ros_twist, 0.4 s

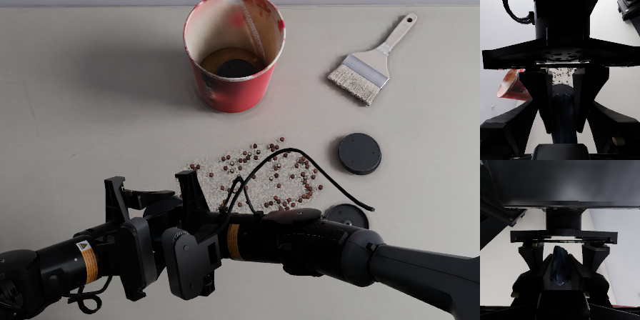R 189 114 165, 17 86 -47, 82 14 55, 26. L 205 95 152, 47 -70 -53, -82 -13 -56, 73. Camera -2 -8 850, 40 1 -92, 0 -100 -1

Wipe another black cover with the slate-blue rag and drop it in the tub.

right_twist: {linear: {x: 0.009, y: -0.107, z: 0.007}, angular: {x: 0.00, y: -0.01, z: 0.01}}
right_gripper: {position: 0.000}
left_twist: {linear: {x: 0.000, y: -0.001, z: 0.001}, angular: {x: -0.01, y: 0.00, z: -0.01}}
left_gripper: {position: 0.033}
